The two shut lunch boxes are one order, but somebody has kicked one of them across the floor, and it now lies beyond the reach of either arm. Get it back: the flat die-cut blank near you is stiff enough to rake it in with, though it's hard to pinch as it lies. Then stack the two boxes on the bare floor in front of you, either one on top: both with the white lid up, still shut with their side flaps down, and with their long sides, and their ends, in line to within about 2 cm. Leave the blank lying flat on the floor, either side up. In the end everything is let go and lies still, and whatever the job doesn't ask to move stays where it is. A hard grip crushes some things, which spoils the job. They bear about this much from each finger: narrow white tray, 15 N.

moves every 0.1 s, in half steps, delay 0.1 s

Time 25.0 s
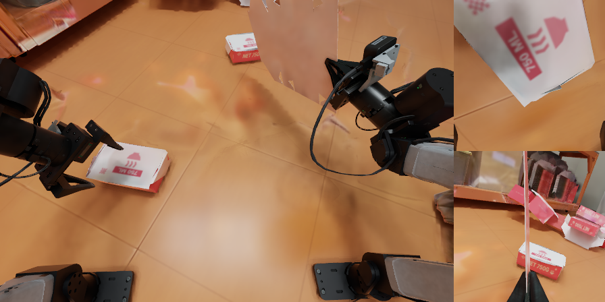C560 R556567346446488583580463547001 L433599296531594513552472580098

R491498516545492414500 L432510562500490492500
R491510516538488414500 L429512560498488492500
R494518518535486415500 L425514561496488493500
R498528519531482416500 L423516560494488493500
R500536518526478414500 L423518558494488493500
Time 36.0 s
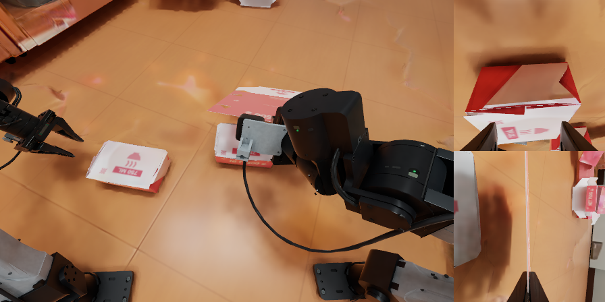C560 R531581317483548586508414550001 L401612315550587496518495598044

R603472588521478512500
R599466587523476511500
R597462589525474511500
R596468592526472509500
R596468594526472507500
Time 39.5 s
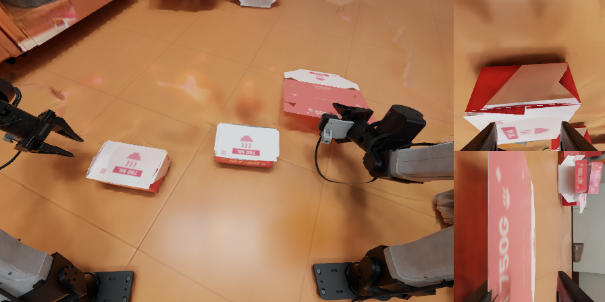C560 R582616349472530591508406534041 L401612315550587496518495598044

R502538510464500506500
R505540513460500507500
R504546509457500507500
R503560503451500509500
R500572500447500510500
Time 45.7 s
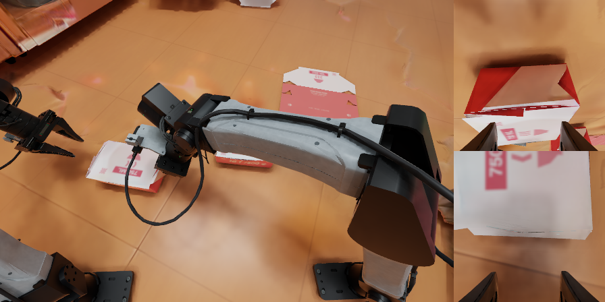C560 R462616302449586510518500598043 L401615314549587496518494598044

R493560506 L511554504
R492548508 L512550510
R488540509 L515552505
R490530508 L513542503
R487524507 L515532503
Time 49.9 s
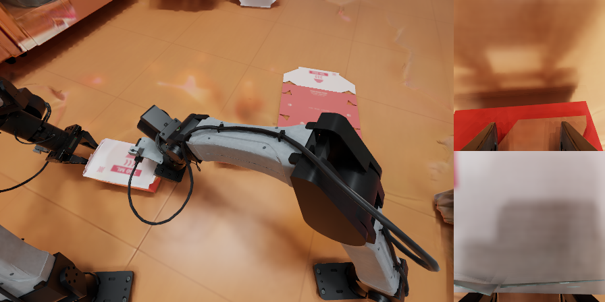C560 R457630304453588509520500598043 L408624315548588497517494598044

R500404500501498506500 L511426495
R508394498501496506500 L519424494
R527388502501496506500 L538426496
R544380507502494508500 L556424496495498495500
R567382516502492508500 L578428499495496495500
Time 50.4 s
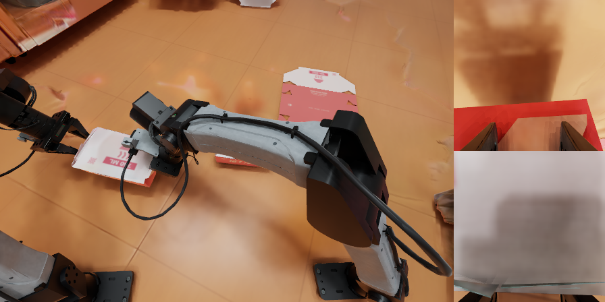C560 R459620305455589509521500598043 L410612316546589498518492598044

R578386520502490510500 L591430503494492493500
R591402521502488510500 L604440506494492491500
R600420519502486510500 L615450510494490489500
R608442517500484508500 L626464513494490489500
R613460520500484508500 L633472518495488489500
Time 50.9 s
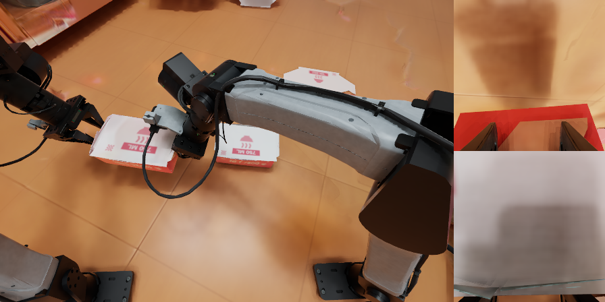C560 R477606310454588509518500598043 L427603318544590497516495599044

R620470525500486508500 L639478525500488490500
R622476525500486510500 L643482528501488487500
R624478524500486510500 L644486530503488487500
R624478524500488510500 L646486532503486487500
R621478521500488508500 L645488536505486485500
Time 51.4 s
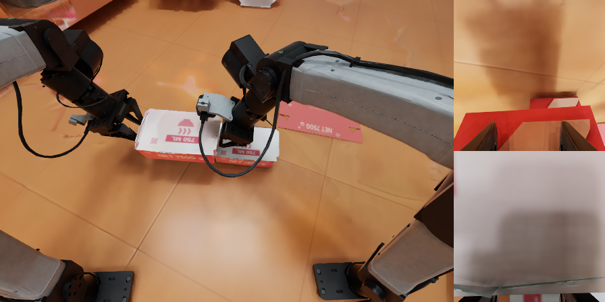C560 R503604318453588507513499599043 L452602321543590497511498599044

R618480515498488509500 L644488540505488487500
R607486503494486510500 L639490547509490486500
R601492492490484508500 L636494558512490487500
R589496478486484509500 L626500562513492487500
R581500466482484510500 L619502568516492488500
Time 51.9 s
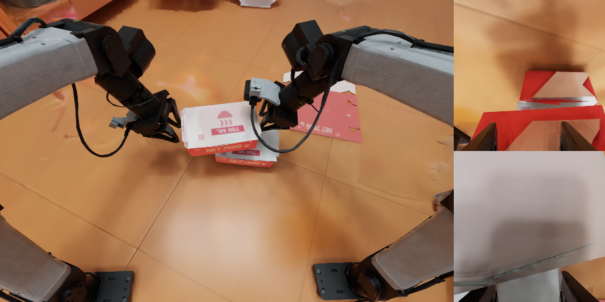C560 R527603330454588513510491599043 L475602320544590493506505600044

R564502457478486511500 L604500572520492487500
R554506449473486510500 L594498574524494487500
R536508441470488511500 L574494576526496486500
R525508437467490509500 L562492577528500486500
R510508434467494509500 L545490576528500488500
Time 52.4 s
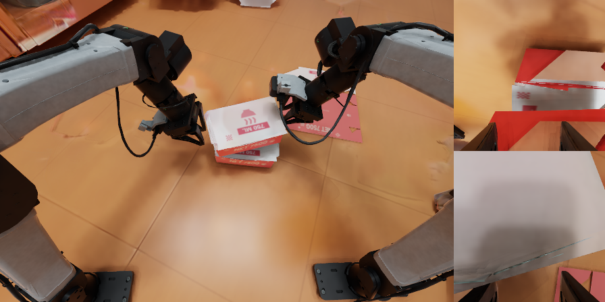C560 R539603334452587515505485599043 L487605320543590491505508600044

R502510434465496510500 L536488572528500488500
R500510433465498508500 L533488568528500488500
R500510433463500508500 L533488566528500488500
R500510433463500508500 L533488566526500488500
R500510433463502508500 L533488566528500488500
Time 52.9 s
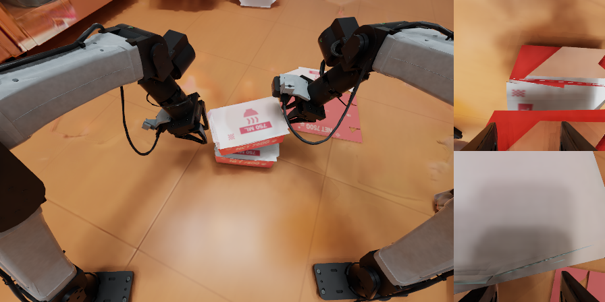C560 R540603333451586514503485599043 L488605322543590492505507600044

R498510437465502508500 L530488561526500488500
R498510445469500507500 L527490549522500487500
R498508453474500504500 L523488540518502488500
R497506460479500505500 L521490532516502490500
R497502468482500504500 L518494527512502491500
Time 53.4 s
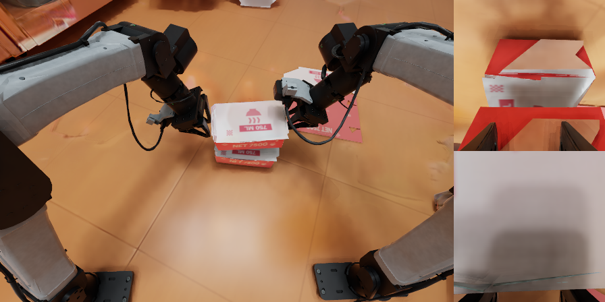C560 R540604329450586507504495600043 L490604327545589498504500600044

R496500470486498503500 L515494521510502492500
R492500475490498502500 L512496518509502494500
R492500481495496503500 L509496512507502494500
R492500490 L508496508505502495500
R490498492 L508496508505502495500
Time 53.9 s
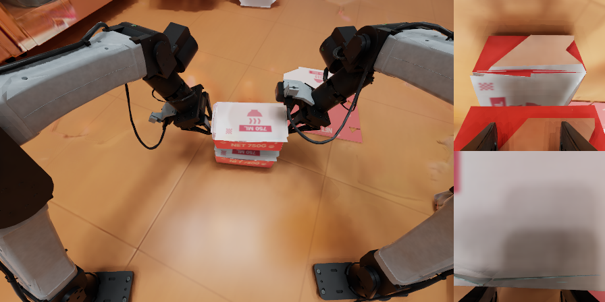C560 R541604327450587503506500600043 L491604328546589500504498600044

R490498492 L508496508505502495500
R490498492 L508496507
R490498492 L508496507
R490498492500494502500 L506496507
R490498492 L506496507
R488498492501494504500 L506496507
R489498494501494504500 L508496507
R489498494501494504500 L508496507
R489498494 L506496507
R488510492 L506508507503500497500
R486522493501496504500 L504520509
R486532491 L502530510
R484532493 L502536510503498495500
R483524498 L503530512503496495500
R485520499 L503522512503496495500
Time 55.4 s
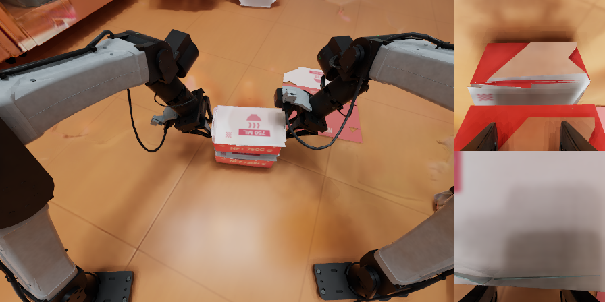C560 R541609326449586502507502600043 L491608328546589500506497600044

R485520499 L503518512503496495500
R485520497 L503520512503496495500
R485516497 L502516510503496495500
R485518497 L502516510503496495500
R485518497 L502518510
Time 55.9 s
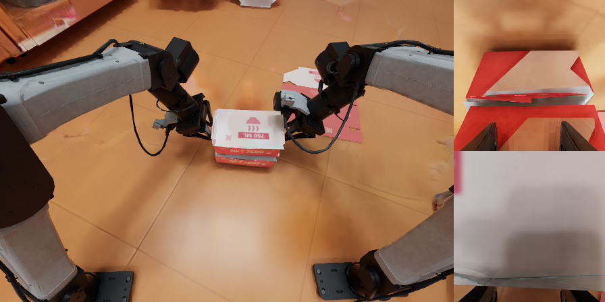C560 R541611326449586503508502600043 L491611328547588500505497600044

R487516495502494502500 L502514508
R487512495502494500500 L502510508
R487508497502494500500 L501506506
R487506497502494500500 L501506506
R487506497502492500500 L501506506
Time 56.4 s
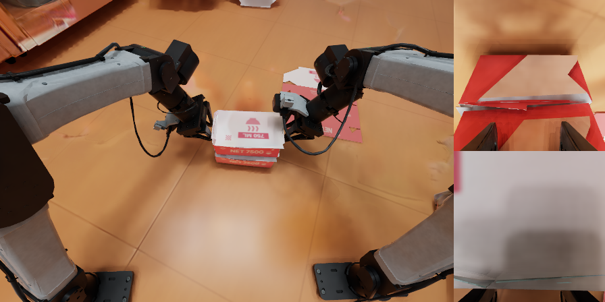C560 R541613326449586503508502600043 L491612329547588501505496600044

R487506497502492500500 L501506504
R487506495502492500500 L501506504
R487506497504492499500 L501506504
R487504497504492501500 L501506504
R487504497504492501500 L501506504
R487504497504492499500 L501506504
R487504495504492499500 L501506504
R487504495504492499500 L501506504
R487504495504492499500 L501506504
R493506497504492499500 L494502501
R500506500504492501500 L487500499
R502506500504492499500 L485500499
R504506499504492499500 L484498500
R508506498502494500500 L481496498
R510506498502494500500 L479496496
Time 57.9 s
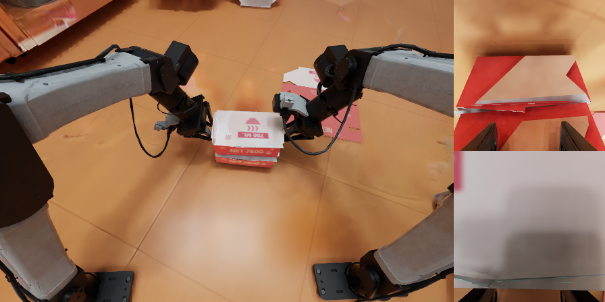C560 R541613326449586502508502600044 L491613330548588502505495600044

R514506497502494500500 L474496495
R518506498503494497500 L472496494
R524506499503494497500 L466496493
R530506498503496495500 L461496492497496503500
R542506497503498493500 L451492492497496505500
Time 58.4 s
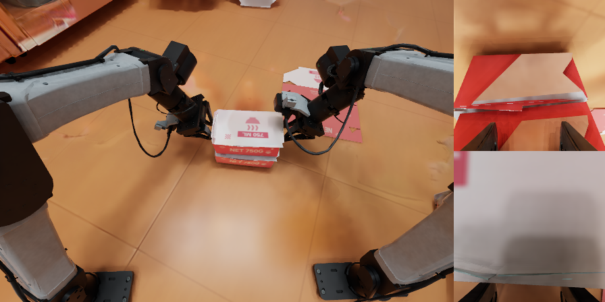C560 R541612326445584502506501600044 L491613330551586502506494600044

R553504499502498491500 L441490490495494507500
R561494499503500485500 L430478491495494513500
R567484498501500477500 L424464490496492519500
R567460500503502467500 L418440491496490528500
R570438503503502456500 L413422494497488535500
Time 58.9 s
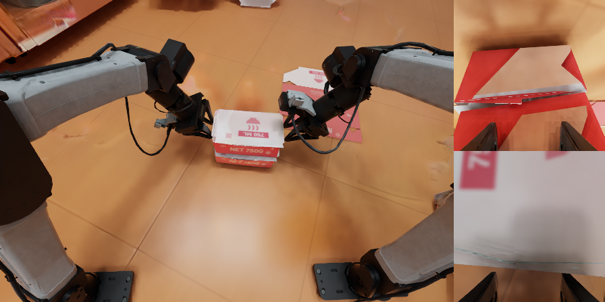C560 R542608325441581499502502600044 L491609330552585501510493599044

R573428498503504450500 L408414493497486542500
R578426491500504445500 L403424486494486546500
R574460484497506447500 L405462478487486544500
R571488480494506454500 L408504473482486539500
R570514483493508460500 L414538472477486536500
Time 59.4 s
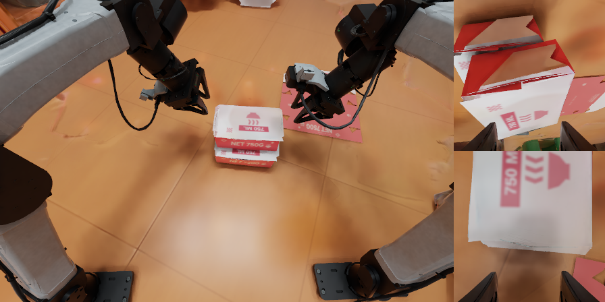C560 R544594327449586502501499600044 L488590333547588509510485598044

R567518489496508464500 L421542476479486533500
R565516498501508465500 L426536481484486530500
R564514500501508465500 L430530487486486528500
R559514499501506469500 L438526487487488525500
R549510501502506473500 L448518489490490521500
